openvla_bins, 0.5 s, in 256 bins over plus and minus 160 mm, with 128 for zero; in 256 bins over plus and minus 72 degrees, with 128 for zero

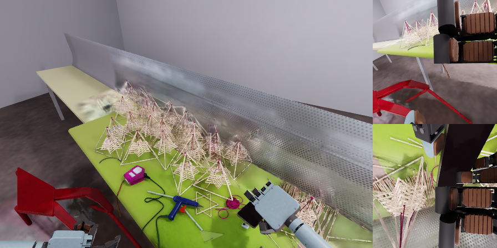R 289 317 659, 45 59 67, 13 70 -70, 52, tips -67 -71 108, -97 -157 118, -54 -129 112, -14 -82 62, 5 -92 52. L -370 417 652, -32 -7 94, 94 -10 31, 147, tips -81 47 121, -118 210 87, -92 222 82, -12 82 60, 8 92 52. Base. Camera 740, 1 -83 -55

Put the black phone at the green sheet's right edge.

103 198 53 128 99 109 80 128 128 128 128 128 128 128 127 128 128 128 128 128 128 128 128 128 128 128 128 128 254 128 128 128 128 128 128 128 128 128 128 128 128 128 128 128 128 128 128
